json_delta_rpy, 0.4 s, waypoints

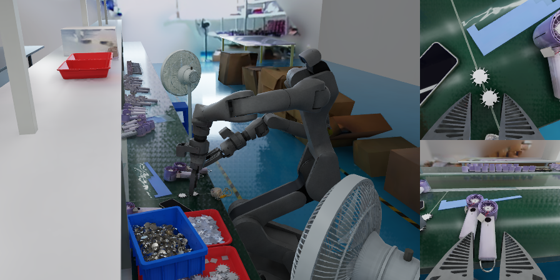R 299 -166 60, 84 11 -53, 13 -99 0, 59. L 345 67 35, 13 -2 -99, -18 -98 0, 61. Base. Camera 285 1575 816, -1 -94 -34, -100 1 0

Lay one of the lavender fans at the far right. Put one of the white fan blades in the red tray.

{"right": {"position": {"x": 0.0, "y": -0.1, "z": 0.1}, "rotation": {"roll": 0.0, "pitch": 0.1, "yaw": 0.0}}, "left": {"position": {"x": -2.3, "y": -3.8, "z": -8.8}, "rotation": {"roll": 0.1, "pitch": 0.2, "yaw": -0.1}}}
